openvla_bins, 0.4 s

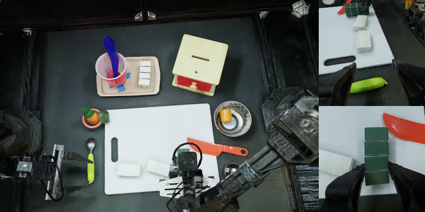R 77 197 817, 1 -28 96, 100 -5 -3, 36. L -213 203 793, 94 16 31, -6 95 -32, 60. Camera 882, -1 -31 -95

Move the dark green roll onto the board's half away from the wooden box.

129 132 133 127 128 127 214 128 128 128 128 128 128 253
